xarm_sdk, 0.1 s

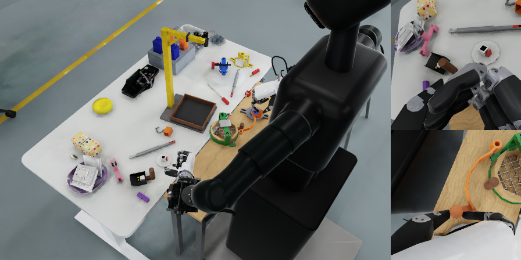R 236 -127 90, -20 45 -87, 89 45 3, 16, tips -15 125 191, -16 169 200, -26 128 150, -48 134 143, -69 139 137. L 345 330 95, 71 22 -67, -12 -90 -41, 33, tips 57 128 192, 60 184 201, 60 135 146, 80 139 136, 101 145 128. Camera -145 775 1143, 40 -48 -78, -77 -64 0
right.set_servo_cartesian([235.9, -127.5, 90.2, 177.8, -29.4, 117.9])
right.set_gripper_position(140)
right.move_thumb(-14.6, 125.3, 190.5)
right.move_index(-16.4, 169.4, 199.7)
right.move_middle(-26.3, 127.5, 149.7)
right.move_ring(-47.7, 133.9, 143.5)
right.move_little(-68.8, 139.3, 137.3)
left.set_servo_cartesian([344.6, 329.8, 95.3, -148.4, -37.7, -28.1])
left.set_gripper_position(293)
left.move_thumb(57.3, 128.2, 192.4)
left.move_index(60.0, 184.3, 201.4)
left.move_middle(59.8, 135.4, 146.1)
left.move_ring(79.7, 139.3, 136.2)
left.move_little(100.6, 144.6, 128.3)

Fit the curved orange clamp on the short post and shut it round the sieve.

right.set_servo_cartesian([238.2, -119.7, 82.4, 177.7, -28.9, 120.0])
right.set_gripper_position(0)
right.move_thumb(-14.6, 125.2, 190.5)
right.move_index(-16.4, 169.3, 199.7)
left.set_servo_cartesian([344.6, 329.9, 95.4, -148.3, -37.7, -28.1])
left.set_gripper_position(324)
left.move_thumb(57.3, 128.4, 192.4)
left.move_index(60.0, 184.2, 201.4)
